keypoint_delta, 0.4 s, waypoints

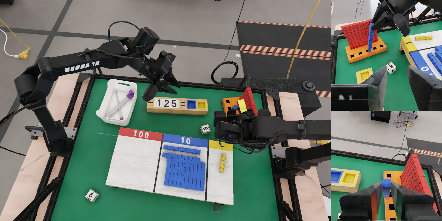R 279 655 342, 8 53 85, 99 -14 -1, 13. L 44 578 377, 80 49 -34, -39 0 -92, 25. Camera 824, 2 89 45, 100 -2 0

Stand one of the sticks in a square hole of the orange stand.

R503509499519488506491487508 L500500500498500496502500504
